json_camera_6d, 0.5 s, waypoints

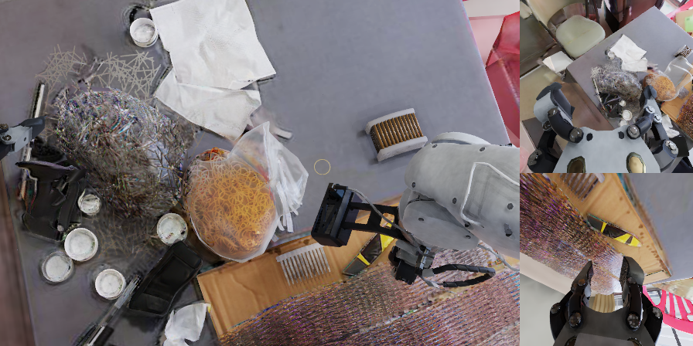R 186 106 1002, -4 36 93, 34 -87 35, 48. L -296 -83 857, 31 -59 74, 92 37 -9, 120. Camera 1052, 0 -27 -96
{"right": {"position": [0.186, 0.106, 1.002], "rotation": [-0.940, -0.330, 0.090, 0.340, -0.873, 0.349], "gripper": 0.048}, "left": {"position": [-0.296, -0.083, 0.857], "rotation": [0.219, -0.713, -0.666, 0.924, 0.371, -0.094], "gripper": 0.120}}

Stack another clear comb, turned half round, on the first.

{"right": {"position": [0.282, 0.086, 1.022], "rotation": [-0.452, -0.861, 0.233, 0.874, -0.375, 0.309], "gripper": 0.047}, "left": {"position": [-0.296, -0.083, 0.857], "rotation": [0.219, -0.713, -0.666, 0.924, 0.371, -0.094], "gripper": 0.120}}
